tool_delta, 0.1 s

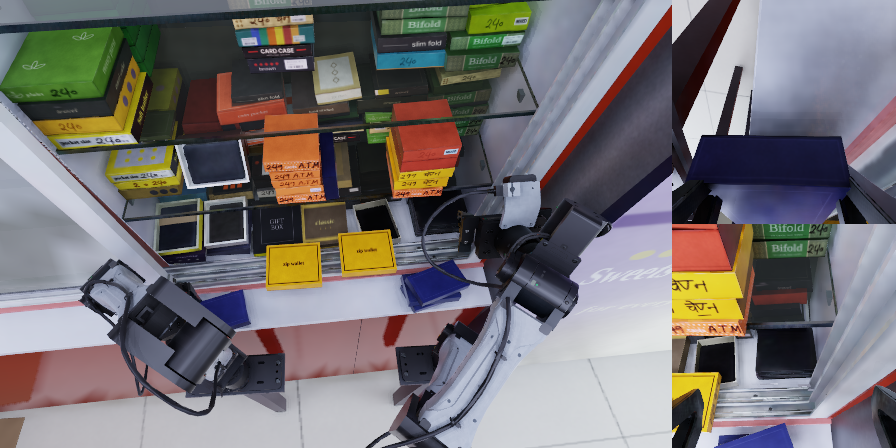R 267 582 354, -6 53 85, 100 -2 9, 98. L -309 841 246, 37 92 11, -29 1 96, 68. Camera 896, -1 87 50, 100 1 0

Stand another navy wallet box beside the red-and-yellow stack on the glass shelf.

R500500500500500500501 L500501488496509510490
